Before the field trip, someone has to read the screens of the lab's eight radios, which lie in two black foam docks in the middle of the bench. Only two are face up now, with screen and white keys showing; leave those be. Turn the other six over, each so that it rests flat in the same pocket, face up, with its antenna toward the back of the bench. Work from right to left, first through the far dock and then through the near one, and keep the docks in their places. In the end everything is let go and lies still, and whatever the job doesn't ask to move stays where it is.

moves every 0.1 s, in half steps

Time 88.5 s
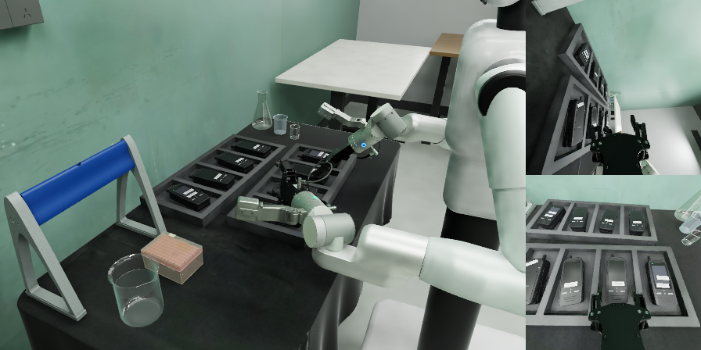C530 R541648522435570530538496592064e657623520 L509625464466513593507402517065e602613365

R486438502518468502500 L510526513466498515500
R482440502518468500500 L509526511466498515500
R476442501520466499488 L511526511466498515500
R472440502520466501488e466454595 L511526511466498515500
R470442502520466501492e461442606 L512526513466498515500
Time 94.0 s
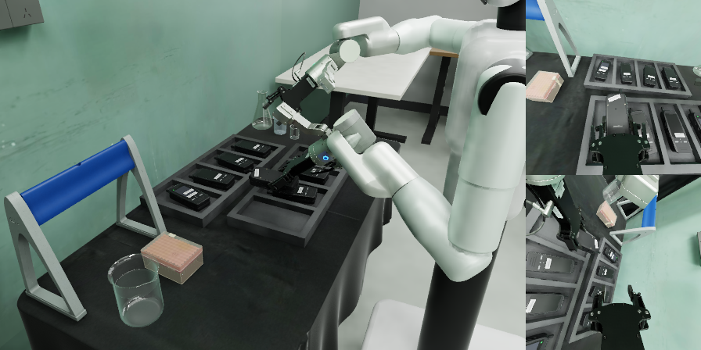C530 R506604514424559471438422503053e626559569 L508634480436567538539486591054e591623395

R491510495511482509500 L472460530514506502490e446496491
R491510493511482509500 L469466524513508504490
R485508490516474514500 L473466538521512503490
R484512488518470516500 L468466534523512503490
R485512490518472516500 L472472530523512503490
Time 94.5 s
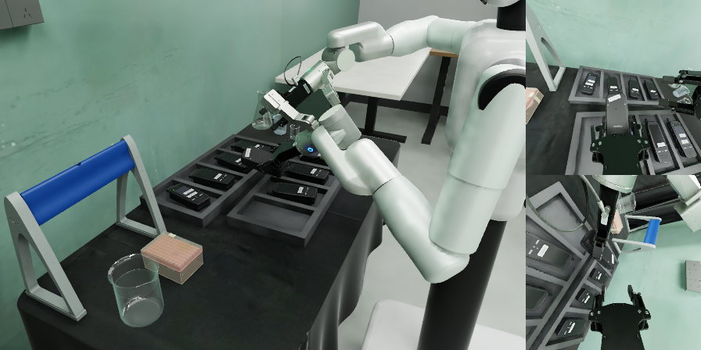C530 R503607511426555461450416478053e623559568 L501625490439557555548472583054e580621392

R485512490518472514500 L475478523523512503490
R484512488518472514500 L478482517521512503490e471488463
R485510490518472516500 L481486512520512501490
R486512488518470516500 L483486512520512501490
R487510492518470516500 L485490508523512503490
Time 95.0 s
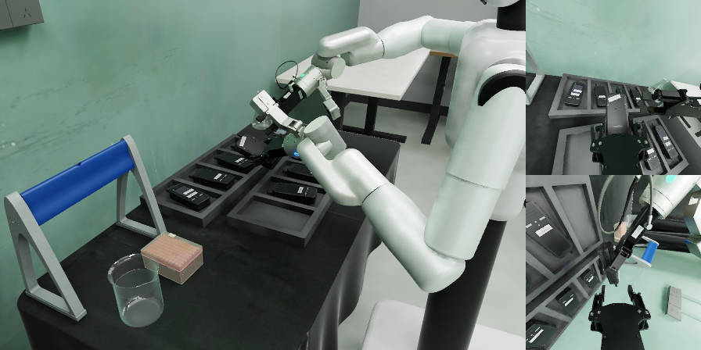C530 R500609508430552452469416455053e619560566 L498622495445546570557459571054e575619385

R487508492518472516500 L487490506523512503490
R492504497511484509500 L492500499510506501490
R493504495509484509500 L492496501510504501490
R491504493514476512500e485510492 L493490509516508502490
R491508493509484507500 L489494506512506500490
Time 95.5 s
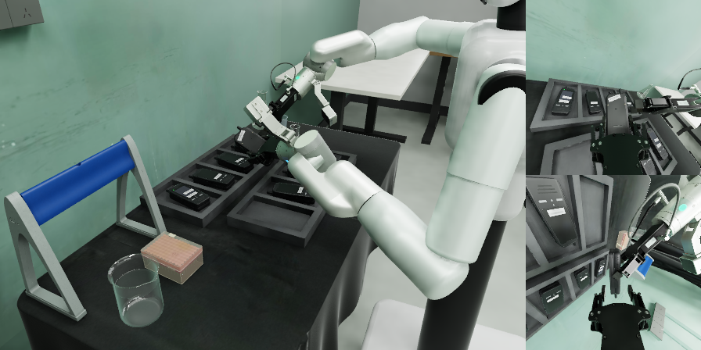C530 R498611507435552444489421439053e614560564 L496619497451533581563450559054e573617380

R489506491 L489496506506502499490
R493504493 L493490505
R498500496 L496490502
L498494500
L498494500
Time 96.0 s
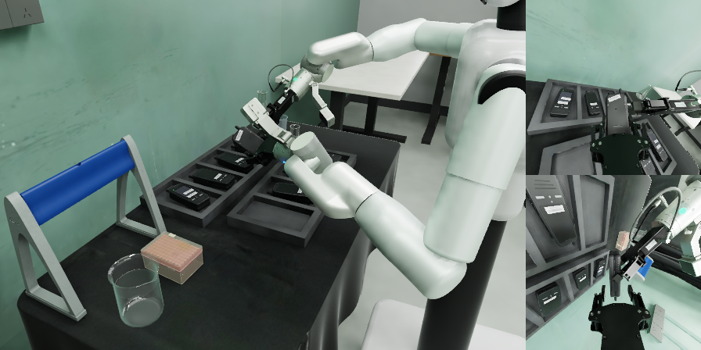C530 R497612506436552443491422439053e613561563 L495619498452531582564448557054e573617381

L498496500
hold
hold
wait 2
R491506493
R484512486
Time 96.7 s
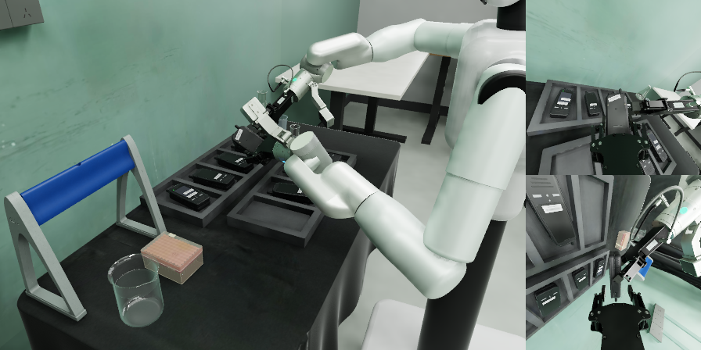C530 R496612506436552443491421439053e612561563 L495619498452531582564448557054e572617381

R484514484
R486514486
R489512489
R491512489
R491512491
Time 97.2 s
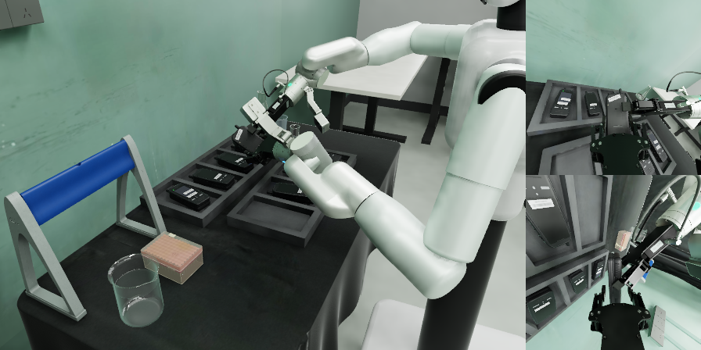C530 R492615502436551443491421439053e609563560 L495619498452531582564448557054e572617381

R491512491
R491512491502500500461
R491512489502500500461
R495508493500500500473
R499502492500498500488
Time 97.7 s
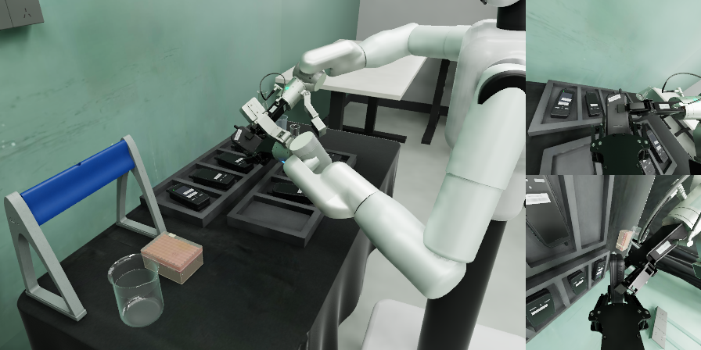C530 R490617501435552444491422438027e607564559 L494619497451531582563448557054e573617380

R499502494500498500488 L504500501500502500518
R499502494500498500488 L504500501500502500518
R501500494 L508484481500500500514
L510468456
R500500500491506493490 L509460446
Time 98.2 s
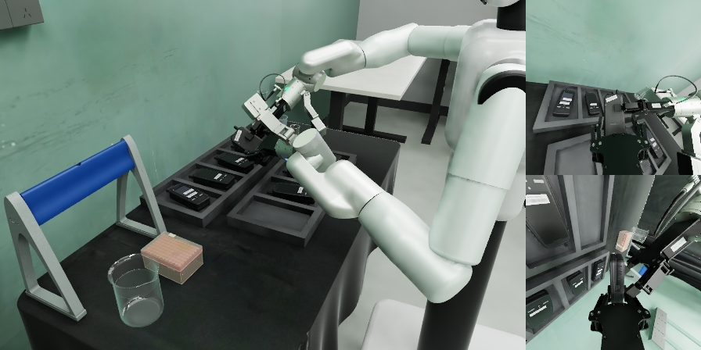C530 R491617500436552443490421439027e606564558 L496614493452531582564447556070e574616377

R500500500484512488490 L508466451
R498500500486512488490 L507474459
R498498502489510489490 L504480465
R498496500493506495490 L501488478
R498496502484512488490 L502490482
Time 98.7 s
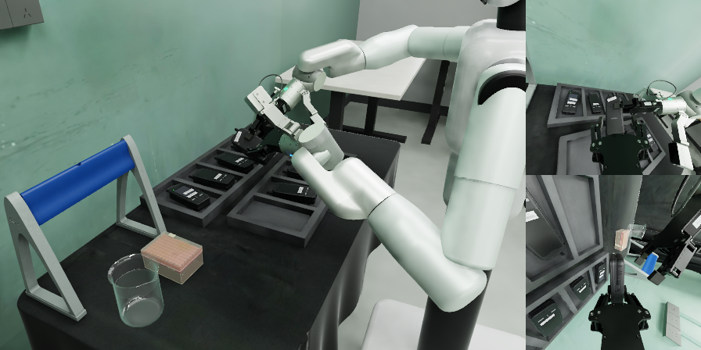C530 R491617500436552443477417450027e606565558 L498608485452530582564448557070e576614371

R498498500477518481490 L502492482
R498498502477520481490 L502492482
R498498502482516484490 L500494484
R500498502482514486490 L500494484
R500498502482514484490 L500492484
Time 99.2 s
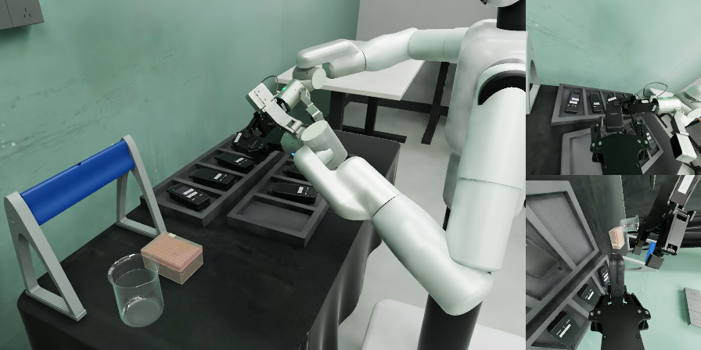C530 R491617500436552443457415470027e607567558 L499606482452530582564448557070e576613368

R500498502482514484490 L502492486
R498496502489510491490 L501496490
R498498502466528470490 L499500494480512533500
R500498500439550445490 L498502496462524563500
R500498500428558439490 L500504498450532581500
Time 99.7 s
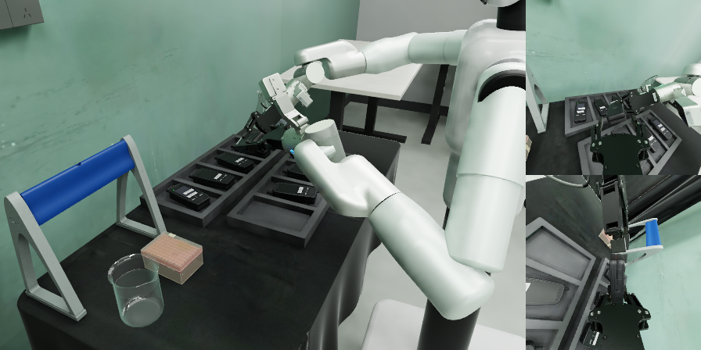C530 R490617500435552444430430515027e608570558 L499604481452530582581480555070e571606361

R502498498428556439490e511546494 L502506498445534590500
R502498498446542455490e509540493 L502506498443534592500
R501496494462528471490 L502506500443536590500
R499496494482512486490 L502502500445536592500
R499496496496502499490 L500502498445534592500
